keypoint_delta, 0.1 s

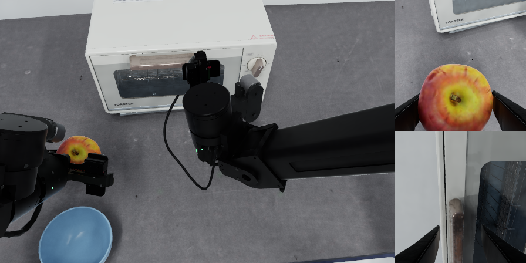R -4 424 433, -16 15 98, 3 99 -14, 42. L -192 456 268, 12 70 71, 98 1 -18, 68. Camera 605, 0 82 58, 100 0 0

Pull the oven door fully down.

R496501517498504499498494501 L500500500460500507540500493
